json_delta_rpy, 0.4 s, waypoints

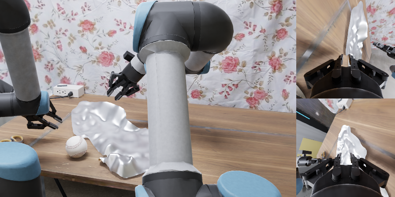R 673 258 145, 2 65 -76, 50 -66 -55, 31. L 501 429 77, 48 -60 -64, 40 -50 77, 21. Camera -584 -211 603, 91 24 -34, 25 -97 0

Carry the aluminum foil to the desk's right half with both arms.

{"right": {"position": {"x": 78.6, "y": -3.8, "z": -30.6}, "rotation": {"roll": 7.7, "pitch": -10.0, "yaw": 20.6}}, "left": {"position": {"x": 12.0, "y": -18.5, "z": -17.3}, "rotation": {"roll": -0.2, "pitch": 0.6, "yaw": 0.6}}}
